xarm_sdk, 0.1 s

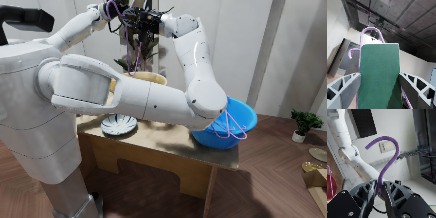R 376 -83 582, -3 99 14, 35 -12 93, 14. L 504 -60 647, -4 -94 34, -92 17 36, 58. Camera -286 -516 637, 79 33 -51, 38 -92 0
right.set_servo_cartesian([375.9, -82.6, 581.9, 81.3, -19.8, -175.6])
right.set_gripper_position(153)
left.set_servo_cartesian([503.9, -60.5, 646.8, 46.4, -60.5, 37.2])
left.set_gripper_position(622)

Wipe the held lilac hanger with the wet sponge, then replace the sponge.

right.set_servo_cartesian([376.0, -82.7, 581.8, 81.4, -19.8, -175.6])
right.set_gripper_position(0)
left.set_servo_cartesian([519.9, -70.2, 698.3, 45.3, -60.8, 38.1])
left.set_gripper_position(184)
